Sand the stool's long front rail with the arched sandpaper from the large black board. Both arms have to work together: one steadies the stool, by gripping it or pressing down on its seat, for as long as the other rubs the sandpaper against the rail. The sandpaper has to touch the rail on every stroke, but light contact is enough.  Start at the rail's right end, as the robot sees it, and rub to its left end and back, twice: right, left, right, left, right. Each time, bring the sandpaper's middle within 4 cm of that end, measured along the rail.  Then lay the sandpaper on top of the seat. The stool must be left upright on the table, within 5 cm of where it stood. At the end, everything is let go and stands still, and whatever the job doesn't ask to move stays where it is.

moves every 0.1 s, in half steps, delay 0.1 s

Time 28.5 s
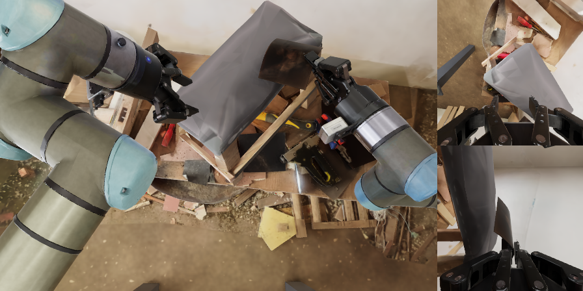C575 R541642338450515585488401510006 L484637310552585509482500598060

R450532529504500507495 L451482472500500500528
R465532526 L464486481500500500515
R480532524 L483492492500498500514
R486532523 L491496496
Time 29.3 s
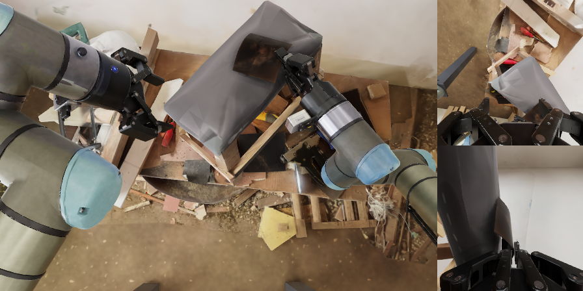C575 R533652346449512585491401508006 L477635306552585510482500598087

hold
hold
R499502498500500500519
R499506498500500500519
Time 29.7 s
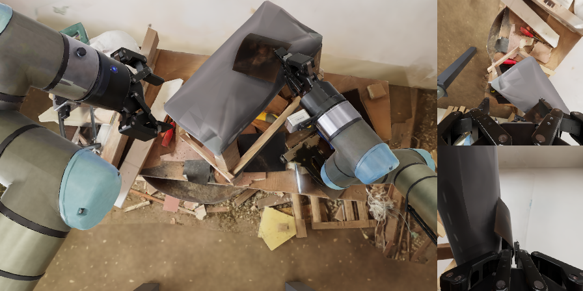C575 R533652346449512585491401508006 L477635306552585510482500598087

R499508496500500500519
R501510496500500500508
R505508489
R511506482
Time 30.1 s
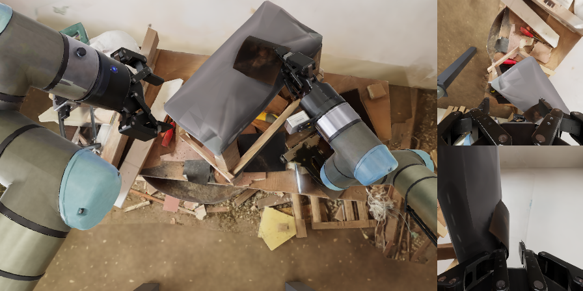C575 R533653346449511585491401508025 L477635306552585510482500598087

R520504468
R525498457
R531496448
R532494446
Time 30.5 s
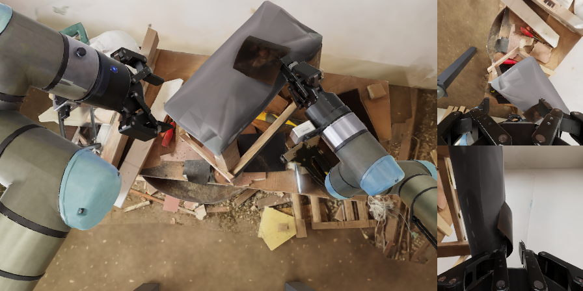C575 R537654339449512585491401508025 L477635306552585510482500598087

R535488443500500500521
R535484441500500500521
R538478437500500500540
R538476437502500500530
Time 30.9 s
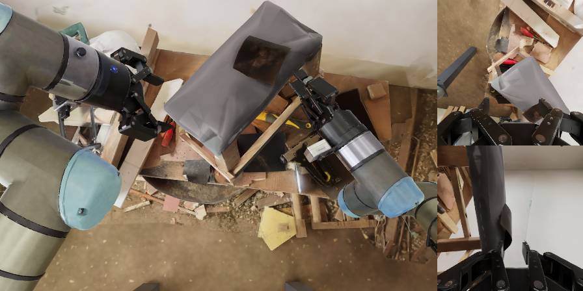C575 R543652328449512585492401509046 L477635306552585510482500598087

R529478448502500500540
R522482460500500500533
R511490480500500500521
R506494491500500500508
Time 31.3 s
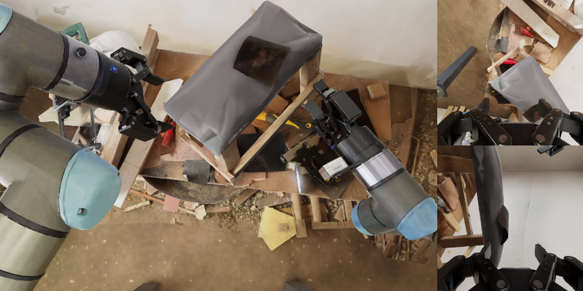C575 R548648320449512585492401509088 L477635306552585510482500598087

hold
hold
hold
hold
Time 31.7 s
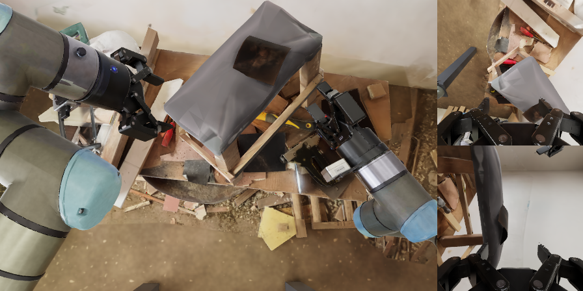C575 R548648320449511585492401508088 L477635306552585510482500598087

hold
hold
hold
hold
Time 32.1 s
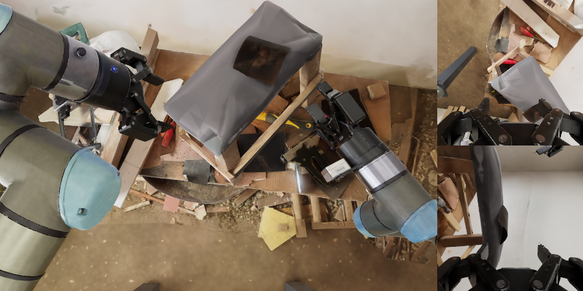C575 R548648320449511585492401508088 L477635306552585510482500598087

hold
hold
hold
hold
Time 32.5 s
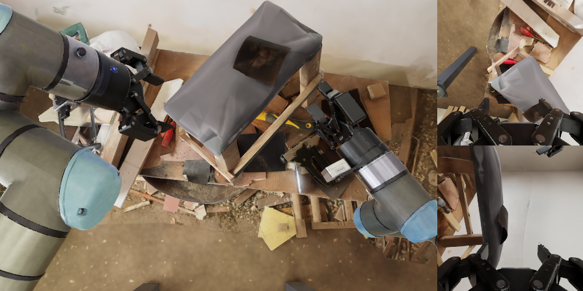C575 R548648320449511585492401508088 L477635306552585510482500598087

hold
hold
hold
hold
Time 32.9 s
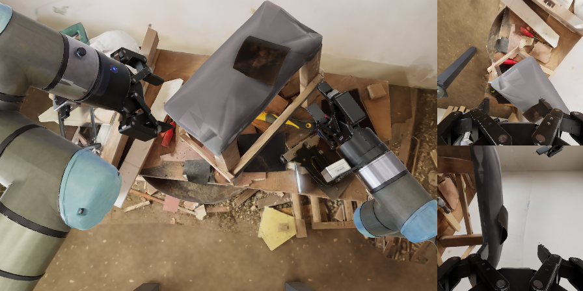C575 R548648320449511585492401508088 L477635306552585510482500598087

done
